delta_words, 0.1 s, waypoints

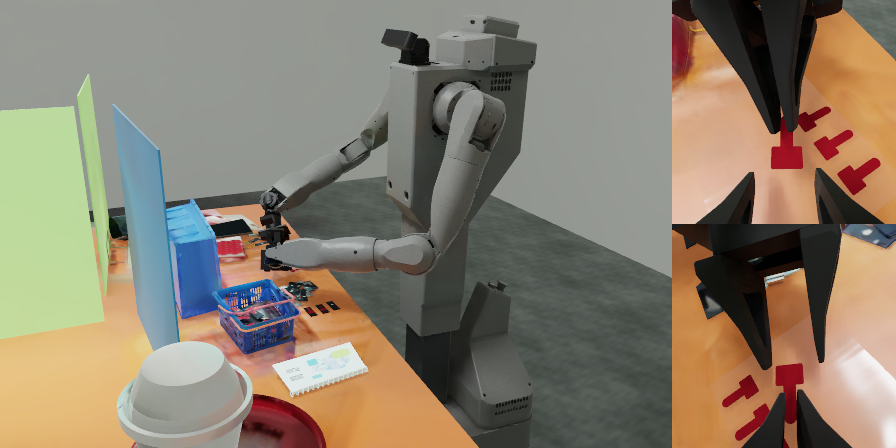R -201 828 1968, 17 62 -77, -96 26 0, 7. L -198 843 1924, -6 50 86, 100 3 5, 37. Camera 883, 0 34 94, 100 0 0

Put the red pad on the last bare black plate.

R left 9 up 5 away 2 ccw 2 tipleft 1 close 4 L left 10 up 10 away 2 tipleft 2 open 1
